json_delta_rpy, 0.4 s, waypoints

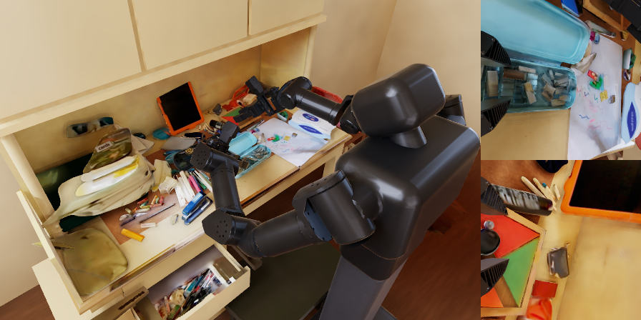R 774 -154 55, 73 29 -62, 37 -93 0, 51. L 552 17 31, 11 -73 -67, -99 -15 0, 39. Camera -212 686 930, 57 -49 -66, -65 -76 0

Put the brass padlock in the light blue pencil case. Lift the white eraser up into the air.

{"right": {"position": {"x": -30.2, "y": -14.5, "z": 38.7}, "rotation": {"roll": -5.9, "pitch": 3.5, "yaw": 9.8}, "grip": 0.37}, "left": {"position": {"x": -24.5, "y": 32.6, "z": 48.1}, "rotation": {"roll": -0.6, "pitch": -0.2, "yaw": 5.3}, "grip": 0.41}}
